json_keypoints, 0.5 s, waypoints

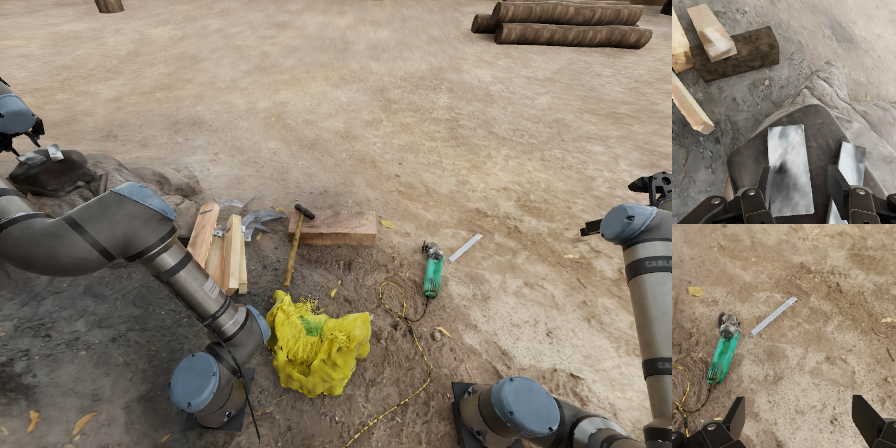R 368 -621 552, 45 0 -89, 0 -100 -1, 88. L 518 1006 627, 22 43 -88, 89 -45 0, 51. Camera -123 54 1096, 66 3 -75, 6 -100 2
{"right": {"points": [313.7, -621.3, 658.7, 368.2, -567.0, 552.0, 368.0, -674.5, 551.4]}, "left": {"points": [492.1, 954.8, 731.8, 549.7, 990.6, 626.7, 486.6, 1022.3, 626.7]}}

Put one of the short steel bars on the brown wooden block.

{"left": {"points": [493.9, 969.7, 706.4, 548.7, 1007.5, 600.6, 483.7, 1035.1, 600.3]}}
